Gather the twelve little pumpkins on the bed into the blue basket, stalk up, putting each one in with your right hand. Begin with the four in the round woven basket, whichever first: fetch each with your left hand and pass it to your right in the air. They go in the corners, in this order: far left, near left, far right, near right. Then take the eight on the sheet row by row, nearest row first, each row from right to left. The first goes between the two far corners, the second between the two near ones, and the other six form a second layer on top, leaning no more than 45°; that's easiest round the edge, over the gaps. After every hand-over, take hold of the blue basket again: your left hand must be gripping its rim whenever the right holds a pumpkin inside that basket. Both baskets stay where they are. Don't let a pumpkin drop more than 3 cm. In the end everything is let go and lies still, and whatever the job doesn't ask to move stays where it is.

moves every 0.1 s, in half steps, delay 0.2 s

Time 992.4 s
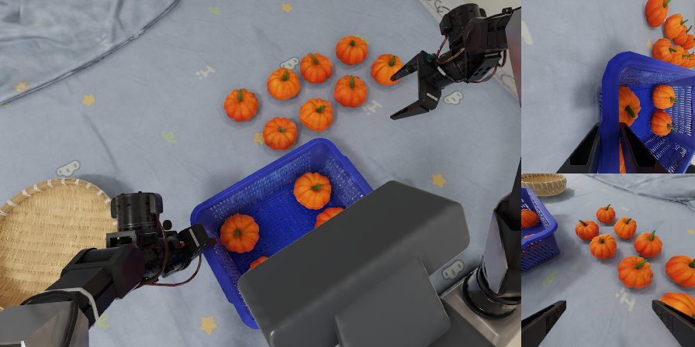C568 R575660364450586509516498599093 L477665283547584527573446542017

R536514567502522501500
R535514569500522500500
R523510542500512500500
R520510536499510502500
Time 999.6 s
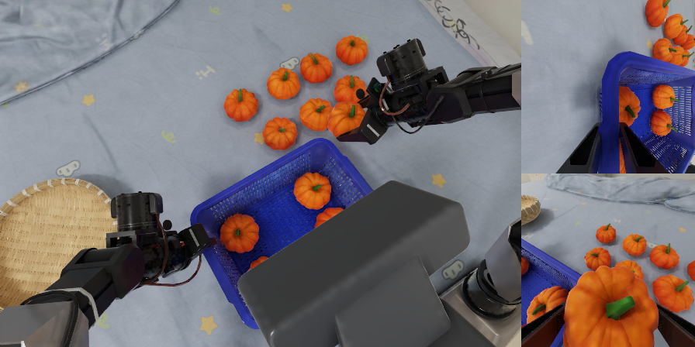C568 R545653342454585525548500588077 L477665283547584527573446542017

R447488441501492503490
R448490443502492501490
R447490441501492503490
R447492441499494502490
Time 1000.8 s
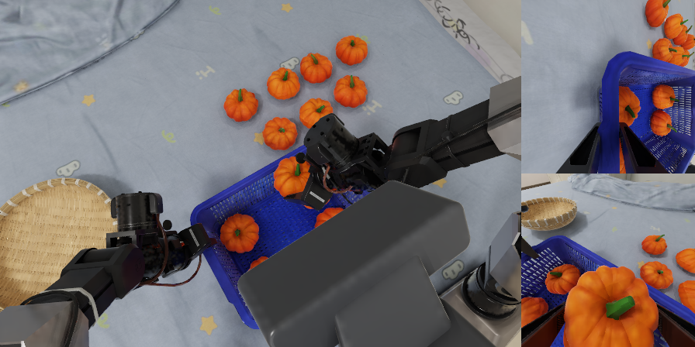C568 R516653311451584522540500592077 L477665283547584527573446542017

R480574467499494497490
R492576479
R499568486
R501556491
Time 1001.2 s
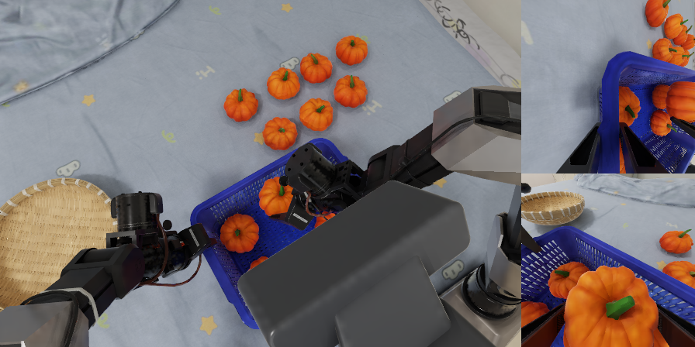C568 R510665304449584520537500593077 L477665283547584527573446542017

R501536494
R502528497
R503526499
R503526499
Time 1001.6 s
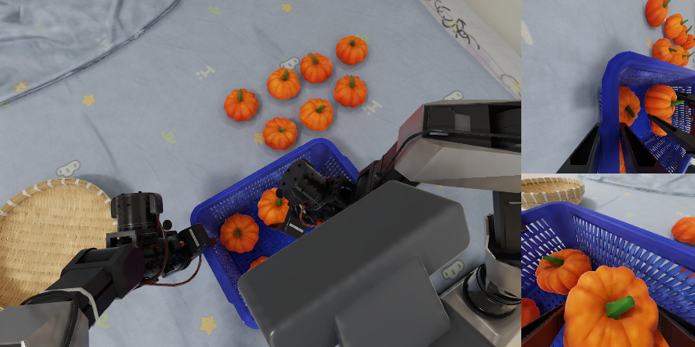C568 R509672303450584520537500593077 L477665283547584527573446542017

R504526498
R503520499
R503518499
R502518501
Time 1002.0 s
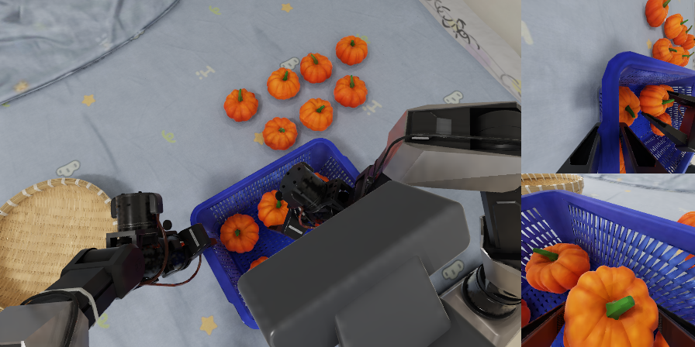C568 R509676303450584520537500593077 L477665283547584527573446542017

R501520498
R503514499498500499514
R503508499498500499511
R502502501500500500508
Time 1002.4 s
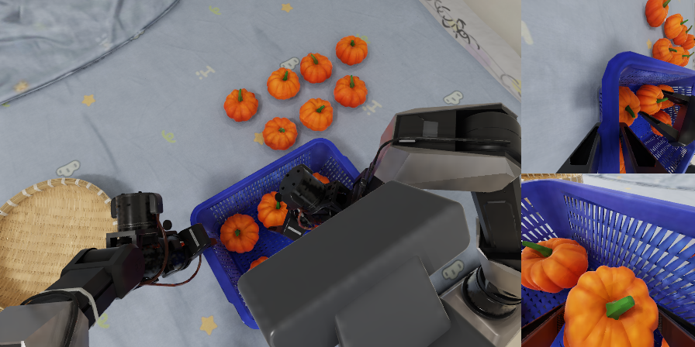C568 R509679303450584519537500593078 L477665283547584527573446542017

hold
hold
hold
hold
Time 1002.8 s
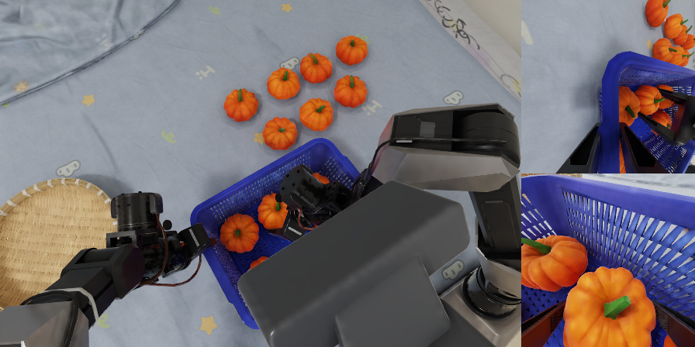C568 R509680303450584519537501593087 L477665283547584527573446542017

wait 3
R500480500
R500458500
R496432502
R491418506502502504500
R498416515501510503500
R503418525498516503500
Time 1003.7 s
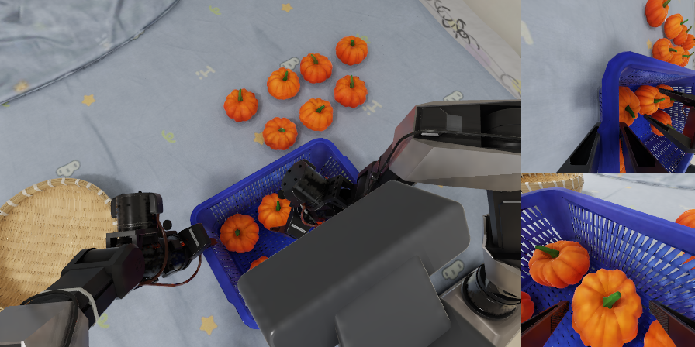C568 R511673303452586518536500593087 L477665283547584527573446542017

R514430539498518503500
R522442551499520502500
R531460561498522499500
R531468564498522499500
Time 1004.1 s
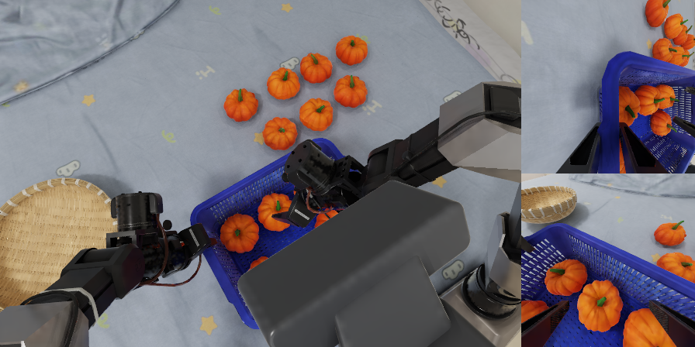C568 R513661307454587521545502589087 L477665283547584527573446542017

R533480565498522499507
R536486564498522499507
R538494564497524498500
R537496565497524498500
